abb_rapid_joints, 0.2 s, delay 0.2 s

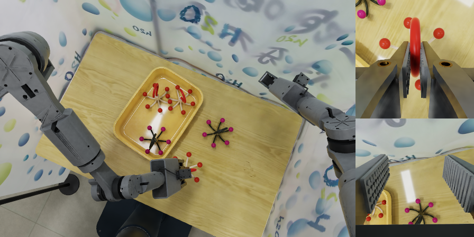R joints 39 90 87 88 69 19 -33, 599 -196 353, 46 10 -88, -18 -96 -20, 53. L joints -21 95 19 -110 -63 44 -88, 280 -64 192, 18 -32 -93, -87 -49 0, 8. Camera 316 -22 969, 15 6 -99, 39 -92 0
T_ROB_R: MoveAbsJ [38.7,89.5,87.2,87.9,69.4,19.1,-33.0], vmax, fine, tool0;
T_ROB_R: g_MoveTo 53.0;
T_ROB_L: MoveAbsJ [-20.9,94.6,18.8,-109.6,-62.6,44.0,-88.1], vmax, fine, tool0;
T_ROB_L: g_MoveTo 7.7;

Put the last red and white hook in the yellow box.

T_ROB_R: MoveAbsJ [38.3,89.8,85.4,86.7,67.3,22.2,-30.5], vmax, fine, tool0;
T_ROB_R: g_MoveTo 54.9;
T_ROB_L: MoveAbsJ [-22.7,93.0,15.4,-111.2,-65.9,46.3,-86.1], vmax, fine, tool0;
T_ROB_L: g_MoveTo 0.6;
